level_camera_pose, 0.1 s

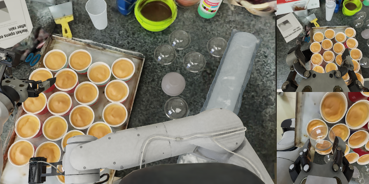R -206 805 10, -34 94 -3, -8 0 100, 75. L -308 677 266, 21 60 77, 96 1 -27, 121. Camera 916, 0 96 29, 100 0 0
R448701252466594497492500600075 L423669317521560577596501473121

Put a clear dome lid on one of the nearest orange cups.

R443703248466594497492500600060
